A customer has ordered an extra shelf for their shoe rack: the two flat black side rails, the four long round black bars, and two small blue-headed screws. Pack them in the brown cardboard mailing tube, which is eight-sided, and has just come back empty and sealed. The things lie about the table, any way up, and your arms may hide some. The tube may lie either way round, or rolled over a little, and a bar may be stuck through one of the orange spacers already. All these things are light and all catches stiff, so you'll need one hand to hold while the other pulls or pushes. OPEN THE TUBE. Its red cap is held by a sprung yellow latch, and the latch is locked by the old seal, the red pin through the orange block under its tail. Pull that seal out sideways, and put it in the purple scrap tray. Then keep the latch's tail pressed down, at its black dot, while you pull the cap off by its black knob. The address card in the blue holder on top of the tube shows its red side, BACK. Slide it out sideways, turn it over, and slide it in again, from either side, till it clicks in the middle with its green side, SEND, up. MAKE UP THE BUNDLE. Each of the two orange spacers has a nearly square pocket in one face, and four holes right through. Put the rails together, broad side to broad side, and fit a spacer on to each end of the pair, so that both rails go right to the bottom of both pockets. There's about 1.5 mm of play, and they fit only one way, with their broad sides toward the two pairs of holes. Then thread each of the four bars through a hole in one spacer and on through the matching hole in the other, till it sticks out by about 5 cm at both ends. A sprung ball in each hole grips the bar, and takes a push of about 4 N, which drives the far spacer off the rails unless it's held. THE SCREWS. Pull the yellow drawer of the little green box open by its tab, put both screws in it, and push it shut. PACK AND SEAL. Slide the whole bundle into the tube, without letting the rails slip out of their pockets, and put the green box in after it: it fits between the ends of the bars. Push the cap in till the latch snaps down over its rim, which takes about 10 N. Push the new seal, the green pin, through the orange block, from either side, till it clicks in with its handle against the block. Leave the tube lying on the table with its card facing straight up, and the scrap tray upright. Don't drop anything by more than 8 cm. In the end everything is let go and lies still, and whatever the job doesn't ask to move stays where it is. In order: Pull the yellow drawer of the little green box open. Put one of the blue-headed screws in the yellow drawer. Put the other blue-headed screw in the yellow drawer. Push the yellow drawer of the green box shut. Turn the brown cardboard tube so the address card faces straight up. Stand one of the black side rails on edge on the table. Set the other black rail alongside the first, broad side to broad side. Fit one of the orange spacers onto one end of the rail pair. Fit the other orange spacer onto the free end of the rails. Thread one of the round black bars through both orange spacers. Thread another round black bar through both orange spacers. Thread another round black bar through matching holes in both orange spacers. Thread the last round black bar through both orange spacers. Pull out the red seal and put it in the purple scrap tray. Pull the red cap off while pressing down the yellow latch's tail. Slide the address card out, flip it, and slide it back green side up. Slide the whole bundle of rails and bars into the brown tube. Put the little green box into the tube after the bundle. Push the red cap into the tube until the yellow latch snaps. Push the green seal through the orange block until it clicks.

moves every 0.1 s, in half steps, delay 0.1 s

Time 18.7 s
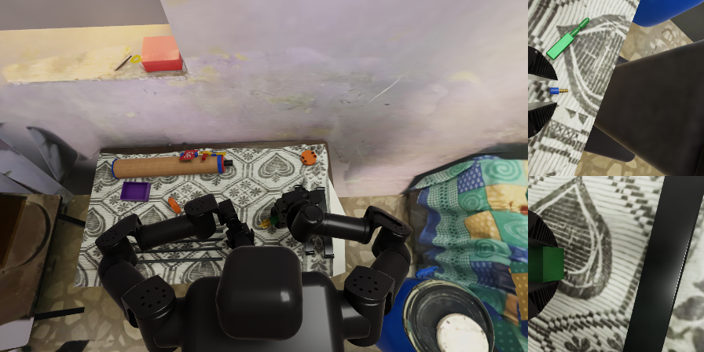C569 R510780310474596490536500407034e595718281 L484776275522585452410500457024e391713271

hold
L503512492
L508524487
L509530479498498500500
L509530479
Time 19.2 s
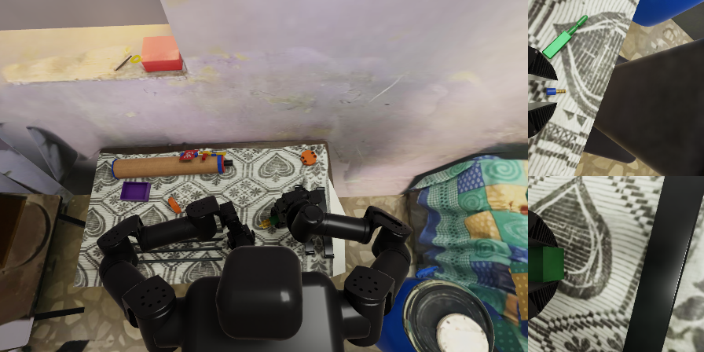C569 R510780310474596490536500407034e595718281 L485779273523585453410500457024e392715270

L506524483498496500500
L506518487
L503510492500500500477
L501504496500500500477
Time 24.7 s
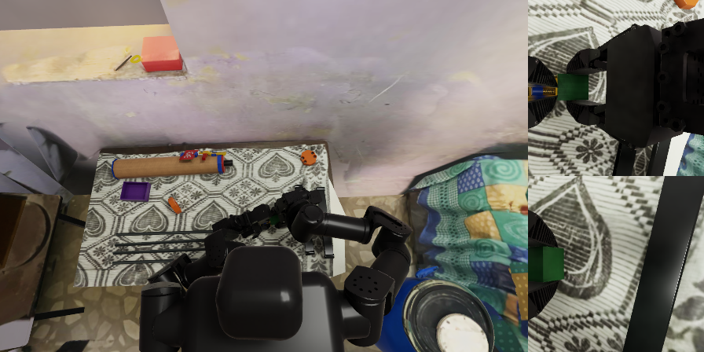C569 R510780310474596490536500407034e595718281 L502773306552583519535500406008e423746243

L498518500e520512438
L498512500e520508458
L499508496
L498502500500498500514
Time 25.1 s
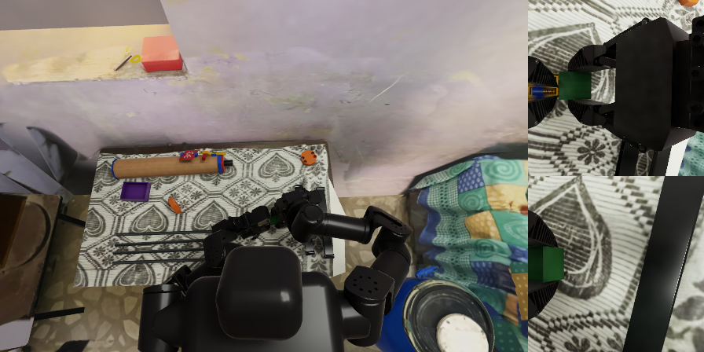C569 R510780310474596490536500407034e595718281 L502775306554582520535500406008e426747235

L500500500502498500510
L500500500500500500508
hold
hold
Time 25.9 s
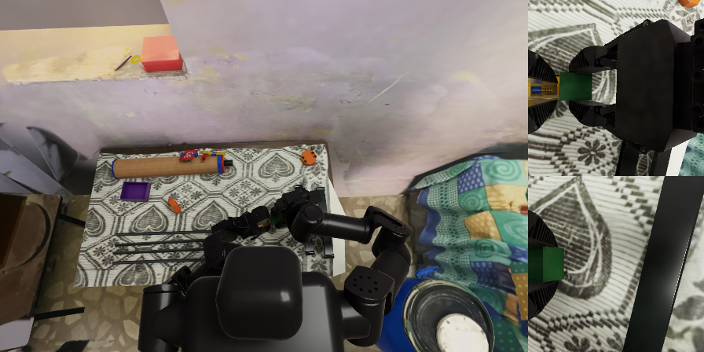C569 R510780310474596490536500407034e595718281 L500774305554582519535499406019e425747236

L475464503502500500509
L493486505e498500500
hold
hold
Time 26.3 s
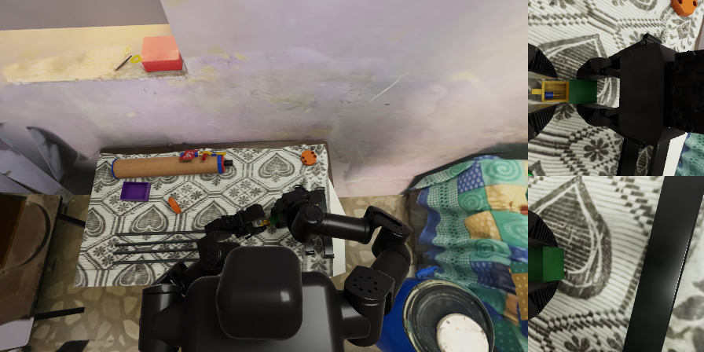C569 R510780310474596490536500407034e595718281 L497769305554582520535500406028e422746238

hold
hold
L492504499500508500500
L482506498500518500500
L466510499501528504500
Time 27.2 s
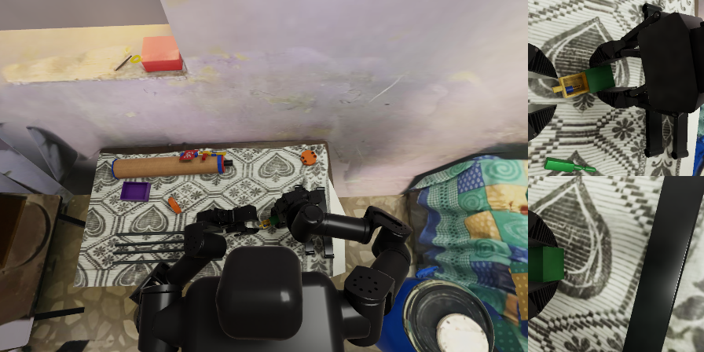C569 R510780310474596490536500407034e595718281 L489772303556583501502500400028e410741238

L457512502501534504500e438462528
L455510504503534506500
L459510503501534504500
L463510503501528504500
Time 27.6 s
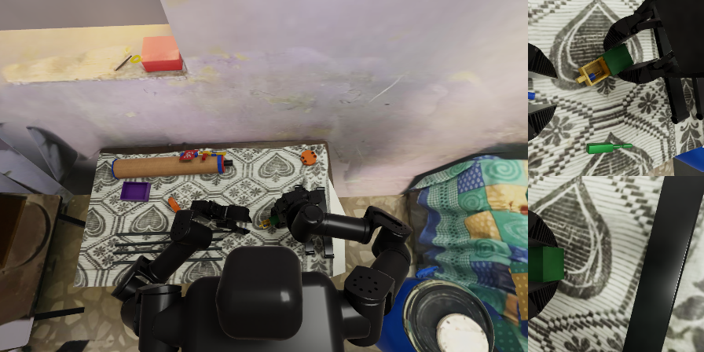C569 R510780310474596490536500407034e595718281 L482774302553584487476500403028e400735242

L469508504501522504500e464468527
L480504501500516502500e466468526
L483504504502510502500
L492502501
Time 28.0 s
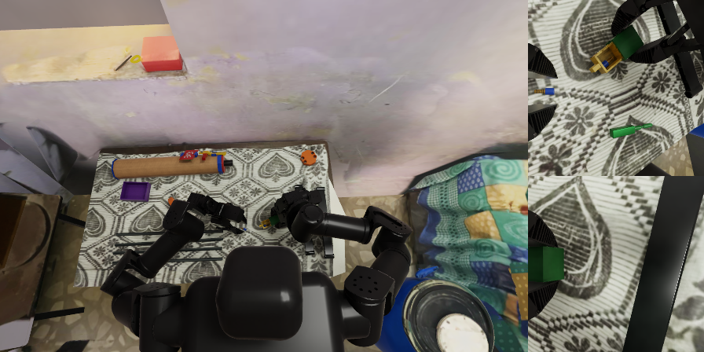C569 R510780310474596490536500407034e595718281 L477775303550585481464500407028e395731246

L496502501
hold
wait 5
L508512497
L515524494500498502500
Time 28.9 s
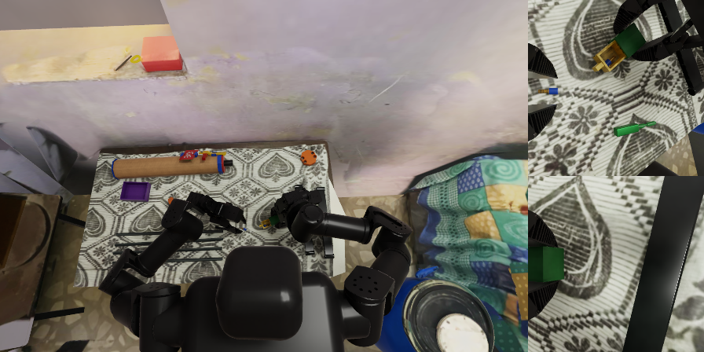C569 R510780310474596490536500407034e595718281 L477776303549585481464500407028e395731246

L519530491500496500500
L520530489
L513524490498498500500e500500500
L513518494e499498504
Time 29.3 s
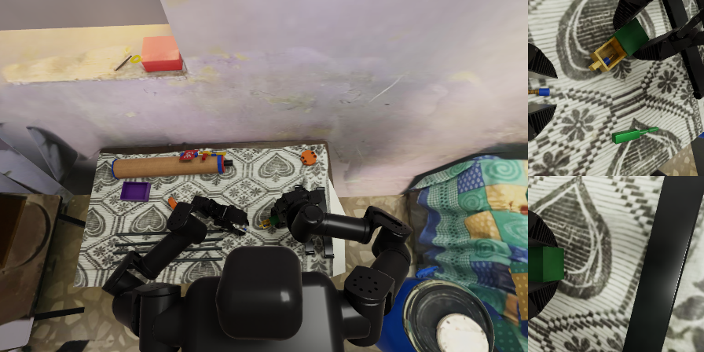C569 R510780310474596490536500407034e595718281 L481782301550585482466500406028e396732245

L504508499500498502472
L502504500500498500472
L502500500500500500480
L500502500500500500493
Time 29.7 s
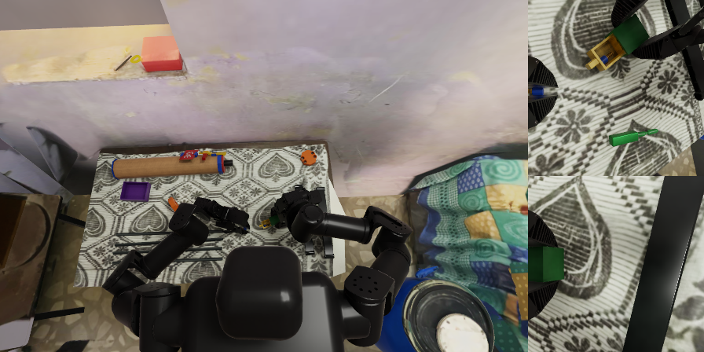C569 R510780310474596490536500407034e595718281 L481783301550585482466500406008e396732246

L500502500500500500493
L500502500500500500493
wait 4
L500480500
L500458500
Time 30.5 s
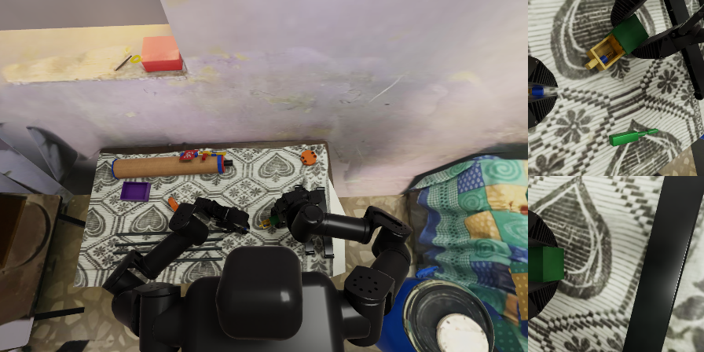C569 R510780310474596490536500407034e595718281 L481782301549585482466500406008e396732246

L515440506500488498493
L525438511500478498493
L539454511503472496493
L543472514503468496493e526514514
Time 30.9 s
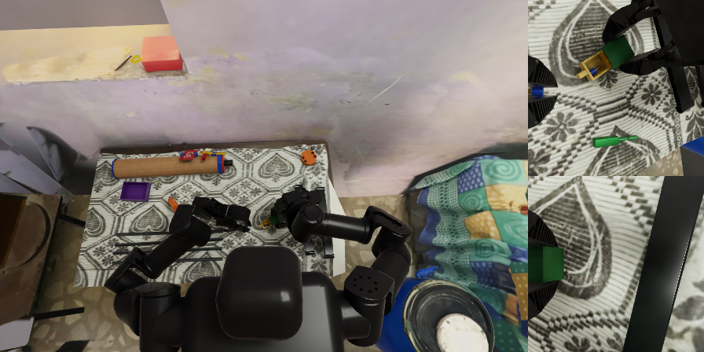C569 R510780310474596490536500407034e595718281 L484772304552585490481500402008e398733247

L547488508501468496493e531518512
L545492510500470498493
L547494508500470498493
L547494510501468496493
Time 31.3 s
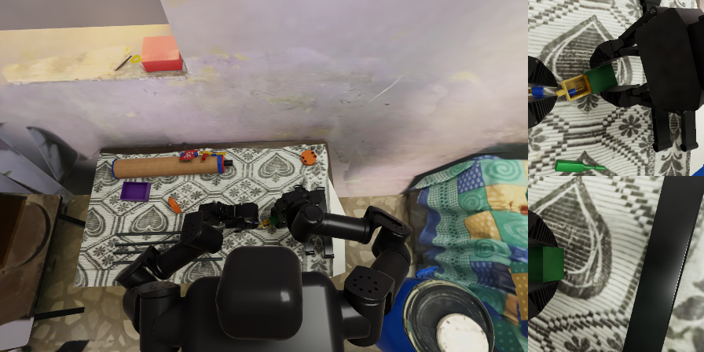C569 R510780310474596490536500407034e595718281 L492771306553585503506500400008e406737249

L547494508501468496493
L543496508501470496493
L538496505501476496493
L532500504500480498493
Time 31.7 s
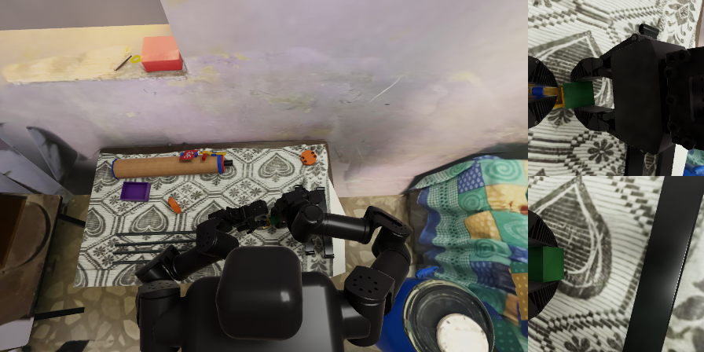C569 R510780310474596490536500407034e595718281 L500771309553583516528500404008e416742250

L522500503500486498493e546518490
L516500502500492498493e539516483
L511504495
L504500497
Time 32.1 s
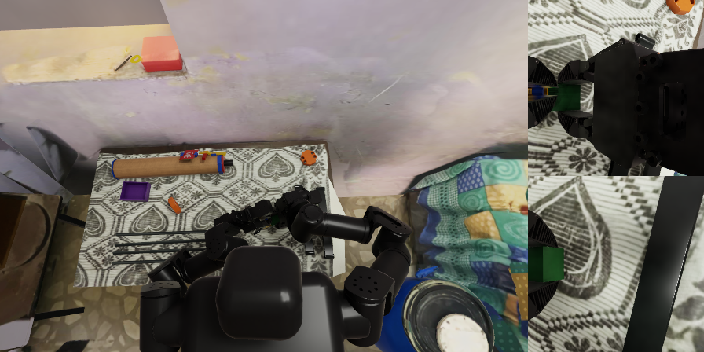C569 R510780310474596490536500407034e595718281 L503771310552583520535501406008e422744249

hold
L502498498
L502498498
L503498496
L502498498
hold
L502498498
L502498498
L503498496
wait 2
L502506498500500502493
L502514498
L502518500499500504493
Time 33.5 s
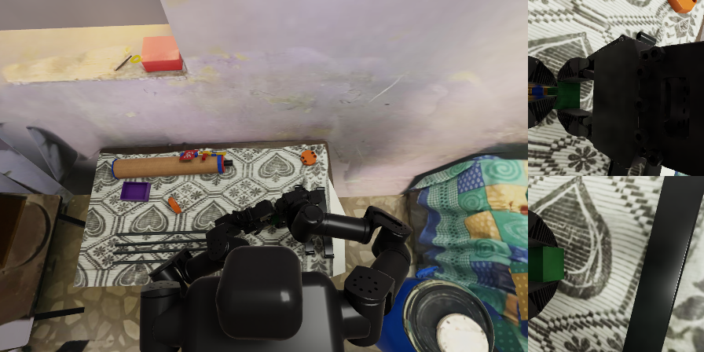C569 R510780310474596490536500407034e595718281 L504773309551584520535501406008e423745248

L502520500
L502512500e519508480
L500504500e517508482
L500502500498498500514
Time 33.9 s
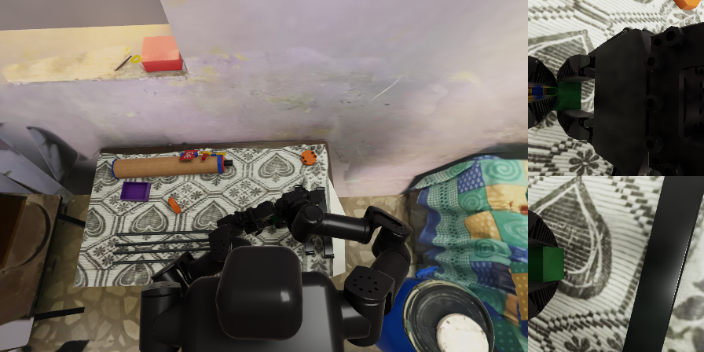C569 R510780310474596490536500407034e595718281 L504775309550584520535501406008e425745246

L498500502498498500510
L500500500500500500508
hold
hold
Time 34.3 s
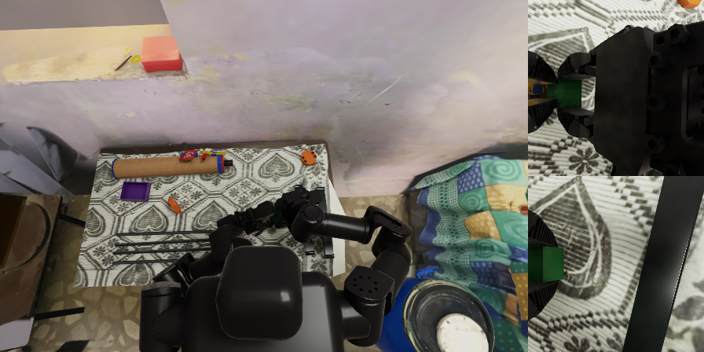C569 R510780310474596490536500407034e595718281 L504775309550584519535500406016e426746246

hold
hold
L487478490500500500512
L475454478500500500512
L483464488502500500509
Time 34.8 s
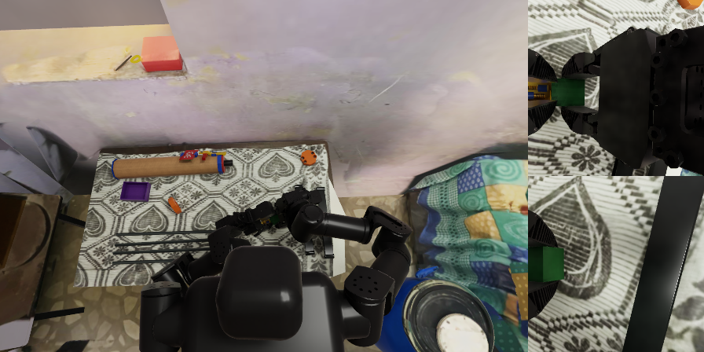C569 R510780310474596490536500407034e595718281 L501770307550584520536500407025e424745247

L499490496
hold
hold
hold
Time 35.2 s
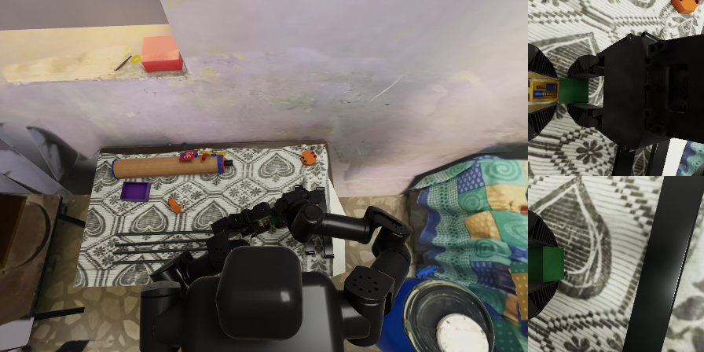C569 R510780310474596490536500407034e595718281 L501769307550584520536501407028e423745245

L481504491501502494472
L462508485504502488472
L446514481504498486480
L444516478502496486500e482496377
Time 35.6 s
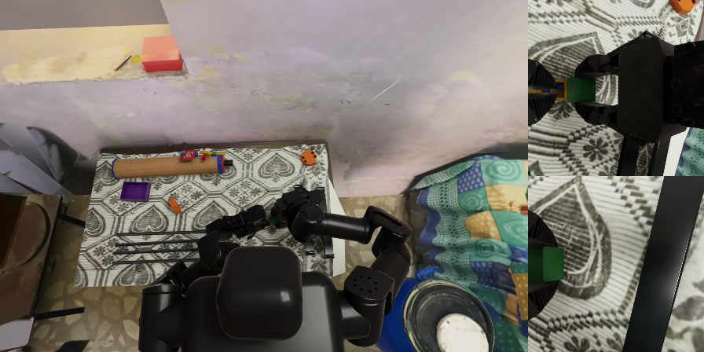C569 R510780310474596490536500407034e595718281 L497770305555581521534501406001e421746236

L454526484501496490500e491492400
L467536488501498494500
L483542494
L492550499
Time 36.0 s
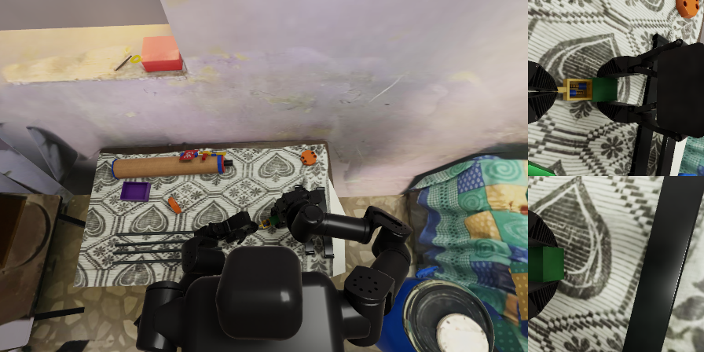C569 R510780310474596490536500407034e595718281 L490776302560577522534501406000e419744218

L510536503
L520520505
L527506510
L529500512
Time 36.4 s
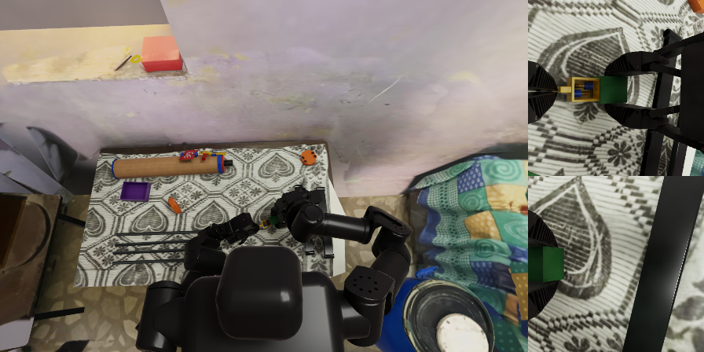C569 R510780310474596490536500407034e595718281 L492781303560577522535500406000e421745216

L519498509
L517498506
L519498509e499502522
L521498507e497502524
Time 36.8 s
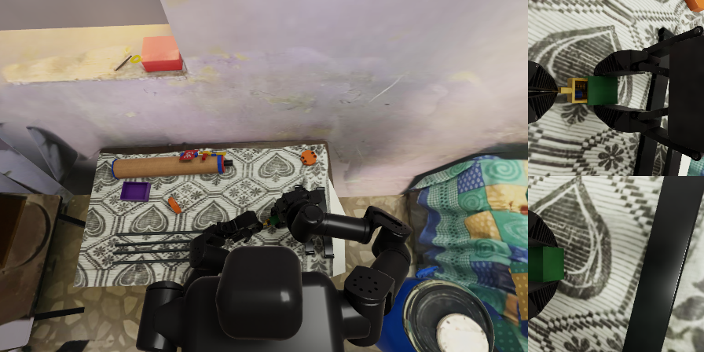C569 R510780310474596490536500407034e595718281 L496781305560577522535500406000e423746219

L512498504
L508500503
Re503492504 L510500503
Re503492504 L513500506
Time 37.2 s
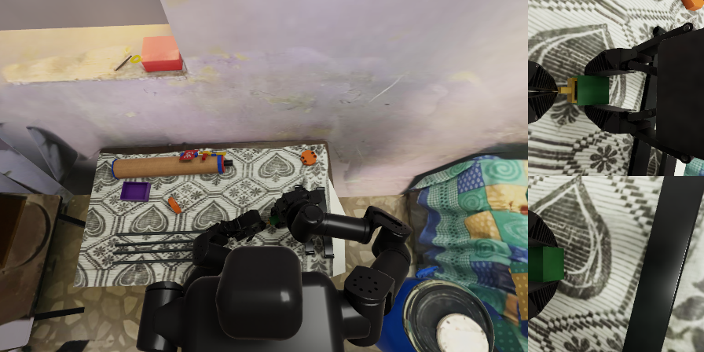C569 R510780310474596490535500407034e595718281 L498781306560577522535500406000e423746222

L515498506
L513498506
L510498503e494500513
R499500496 L506498501e490498511
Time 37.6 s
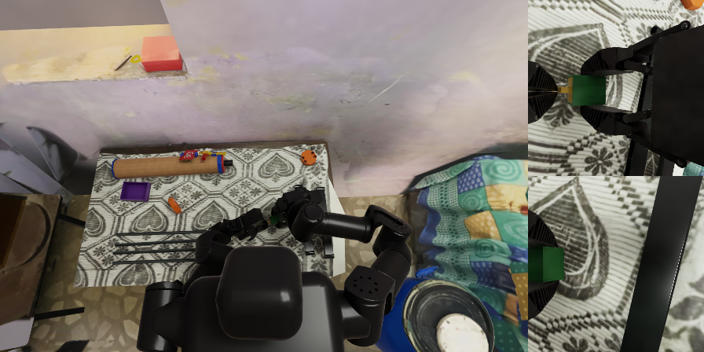C569 R511780311475596491535500406034e596717281 L500782307559577522536500407000e424747224

R495498493 L504498499
R495498495 L504496499
R495500495 L504496499
R495500495 L504496499
R495498495 L504496499
R495498495 L504496499
R495500495 L504498501
R514490502498496502490 L489478494
R531480508 L471458490
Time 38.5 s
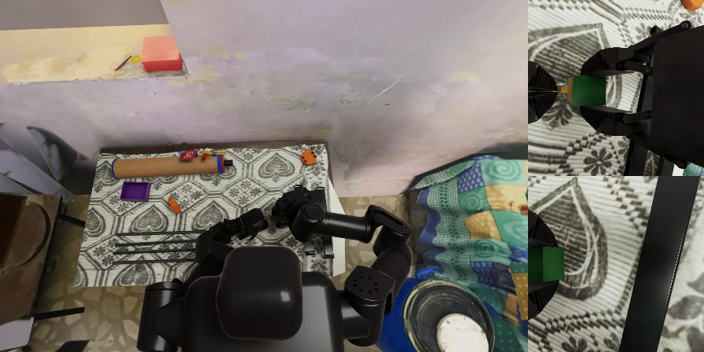C569 R511780310474596490536500407034e596717281 L500781306560577522535500406000e422746226

R531484508500486500490 L438458514499502506540
R514492500500474500490 L414470539498504512540
R509496495500466498490 L401472561500504514540
R509500493500464498490 L400476567500504514540
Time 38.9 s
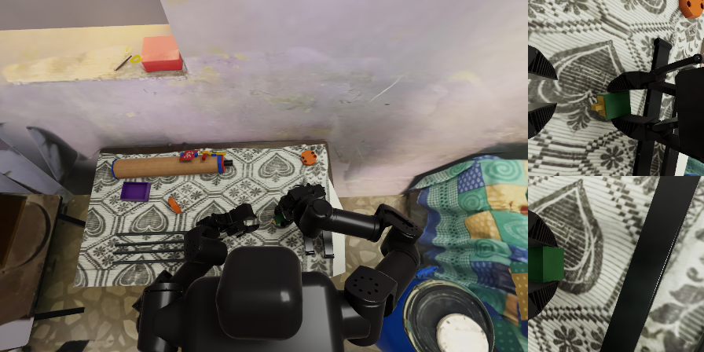C569 R515777310476596485552500414034e601713281 L486773310557580517530499405037e413743233

R507502493500464498490 L400472571500504516540
R507502493498464498490 L402464568500504516540
R507502495498464498490 L406454568500504516533
R507502495500464500490 L406450566500506514521e434438568
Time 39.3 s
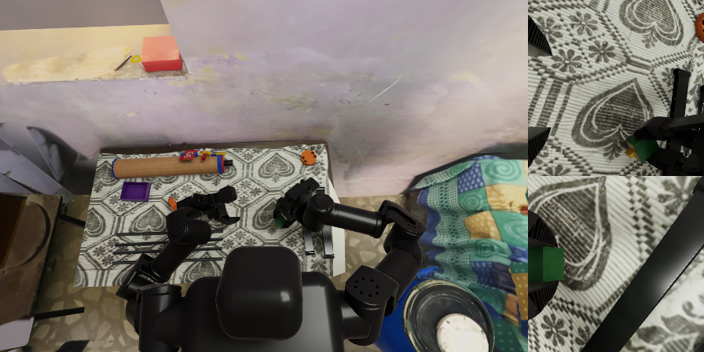C569 R515777308480596480571499429034e601710282 L470768321550586514526500404079e403736244

R505500493500462500490 L406450566500506514510e433428562
R507500493498462498490 L400450569500504516500
R505502495498464498490 L404460566500504516500
R503502492500464500490 L402470568500504516500
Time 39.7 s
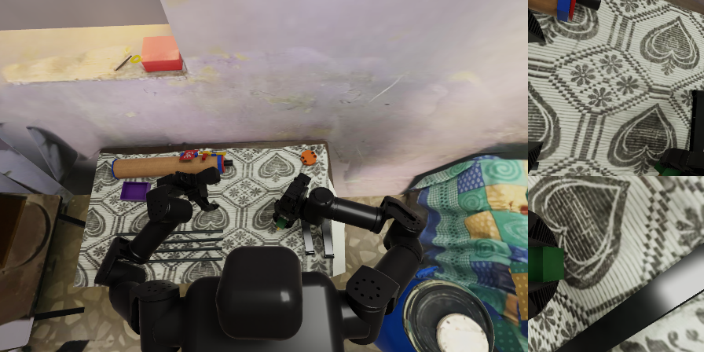C569 R516777306488596474589499455034e600708286 L450758334541591510520502402095e391722257

R503500492500464500490 L400482567498504516500e461430537
R503500492498462498490e484476528 L398490567496504516500e463426537
R501500494498462498490e482472532 L392494568498504516500
R504500497500462498490 L398496565498506516500
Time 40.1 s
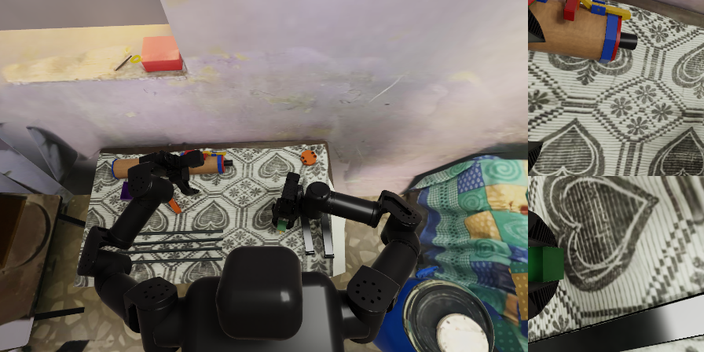C569 R517777304496596471598499481034e597705290 L430755347531595506514502401095e386711265

R505500495500462500490 L399498563496506516500
R503502492500462500490 L396498567496504516500e502450545
R503500494500464498490e476470531 L405500564498504514500e506450547
R503500492500464498490e473462535 L403498560498504516500
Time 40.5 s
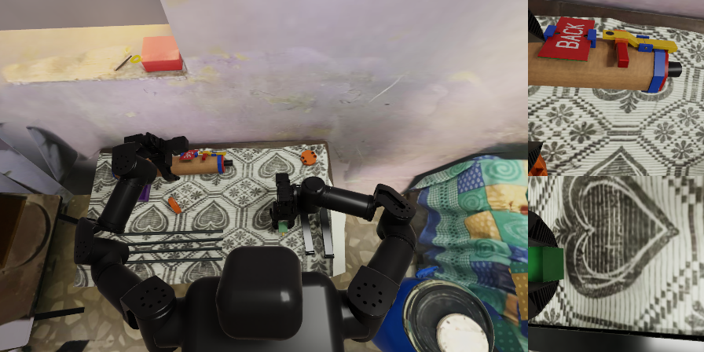C569 R517777302504595470600499509034e593702294 L411756360521598502508500400095e387704273

R504500497500462498490 L432514543499502510500
R503502492498462500490 L458530529499500506500
R503500494500462500490 L474534515
R503500494500462498490e466464530 L487526508e505490511
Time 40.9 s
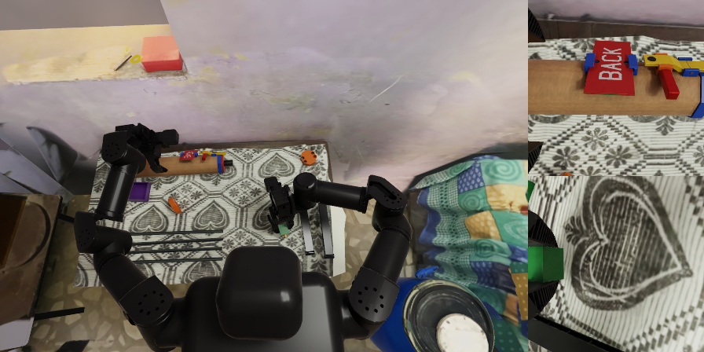C569 R518776300511595472593500537034e587697300 L401760366516599501506500400095e389700278

R503500494500462498490e461456533 L492514503e499488506
R506498499502462498490 L490504499
R507502495500462498490 L494500499
R503502492500462498490e459470523 L496500501
